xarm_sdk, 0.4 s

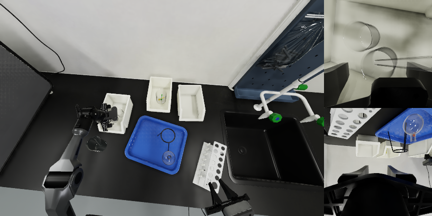R 237 -230 219, 86 29 -42, -32 95 0, 39. L 549 333 64, 33 -12 -94, -93 -19 -30, 84. Camera 280 -5 776, 45 2 -89, 7 -100 1
right.set_servo_cartesian([236.8, -230.1, 219.0, 179.8, 65.5, -161.4])
right.set_gripper_position(385)
left.set_servo_cartesian([548.7, 332.8, 64.0, -162.2, -9.9, -81.4])
left.set_gripper_position(838)

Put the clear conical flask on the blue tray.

right.set_servo_cartesian([236.9, -230.2, 219.0, 179.9, 65.5, -161.3])
right.set_gripper_position(391)
left.set_servo_cartesian([552.4, 332.1, 53.5, -161.9, -8.9, -82.1])
left.set_gripper_position(840)
